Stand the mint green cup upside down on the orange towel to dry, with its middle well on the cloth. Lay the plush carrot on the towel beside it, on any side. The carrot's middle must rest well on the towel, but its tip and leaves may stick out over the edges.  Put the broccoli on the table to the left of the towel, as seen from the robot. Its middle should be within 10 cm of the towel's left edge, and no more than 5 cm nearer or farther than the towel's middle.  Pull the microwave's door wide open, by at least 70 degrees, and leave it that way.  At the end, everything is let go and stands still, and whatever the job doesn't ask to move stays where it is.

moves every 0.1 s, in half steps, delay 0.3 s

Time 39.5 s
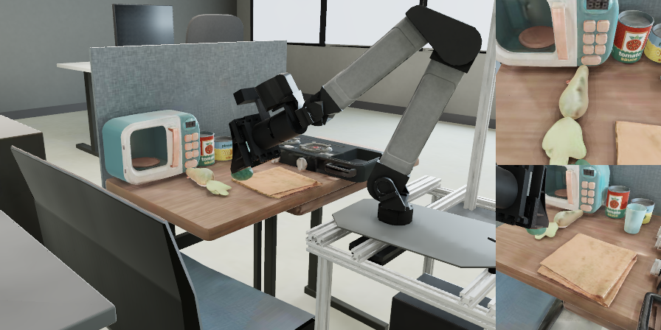C517 R498575495438547563571500570045

R496512502502506502500
R496512502
R498514498
R496512498500502500500
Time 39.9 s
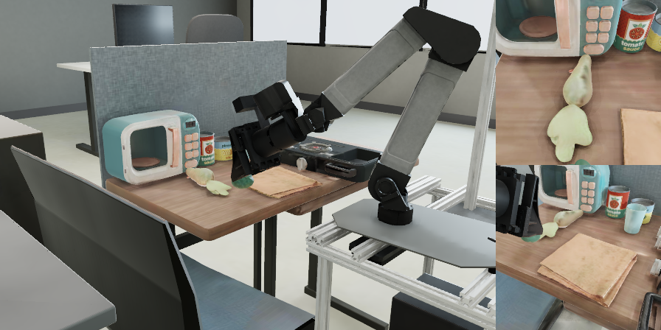C517 R498578493440548564572499569045

R494508500
R494506500
R492504499
R494504500
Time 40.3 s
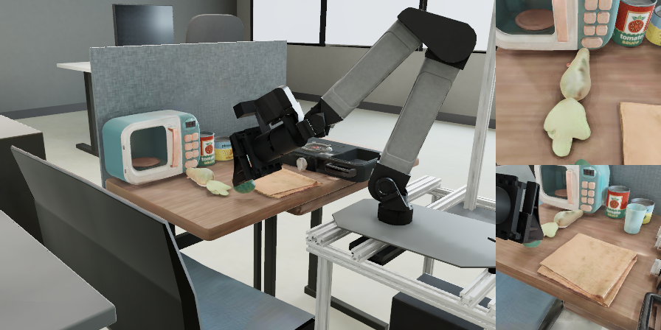C517 R499581492441549564573499569045

R494504500
R494504500502502502525
R494502500502502500525
R494502500502502500517
